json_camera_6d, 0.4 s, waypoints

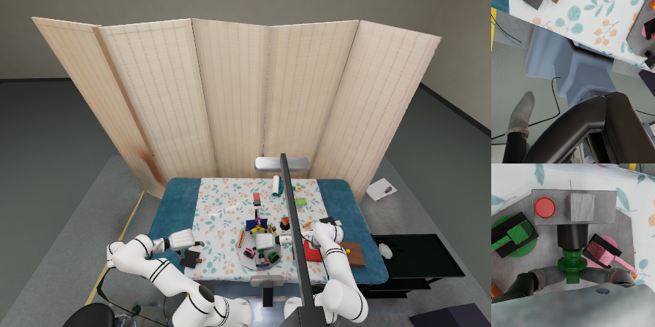R 83 482 1126, -19 70 68, -98 -7 -20, 14, tips 2 97 111, -11 114 140, -15 84 77, -31 79 71, -50 84 67. L -255 417 953, 37 86 36, 87 -45 17, 89, tips 33 75 140, 45 150 142, 39 79 81, 55 75 68, 71 79 61. Camera 1216, -1 -70 -72
{"right": {"position": [0.083, 0.482, 1.126], "rotation": [0.090, 0.706, -0.702, -0.977, -0.074, -0.200], "gripper": 0.014, "thumb": [0.002, 0.097, 0.111], "index": [-0.011, 0.114, 0.140], "middle": [-0.015, 0.084, 0.077], "ring": [-0.031, 0.079, 0.071], "little": [-0.050, 0.084, 0.067]}, "left": {"position": [-0.255, 0.417, 0.953], "rotation": [-0.310, -0.248, 0.918, 0.874, -0.454, 0.173], "gripper": 0.089, "thumb": [0.033, 0.075, 0.140], "index": [0.045, 0.150, 0.142], "middle": [0.039, 0.079, 0.081], "ring": [0.055, 0.075, 0.068], "little": [0.071, 0.079, 0.061]}}

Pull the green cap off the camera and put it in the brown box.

{"right": {"position": [0.094, 0.461, 1.114], "rotation": [0.064, 0.715, -0.696, -0.980, -0.085, -0.177], "gripper": 0.000, "thumb": [0.002, 0.097, 0.111], "index": [-0.011, 0.114, 0.141], "middle": [-0.015, 0.084, 0.077], "ring": [-0.031, 0.079, 0.071], "little": [-0.050, 0.084, 0.067]}, "left": {"position": [-0.255, 0.417, 0.953], "rotation": [-0.309, -0.248, 0.918, 0.875, -0.453, 0.172], "gripper": 0.094, "thumb": [0.033, 0.075, 0.140], "index": [0.045, 0.150, 0.142], "middle": [0.039, 0.079, 0.081], "ring": [0.055, 0.075, 0.068], "little": [0.071, 0.079, 0.061]}}
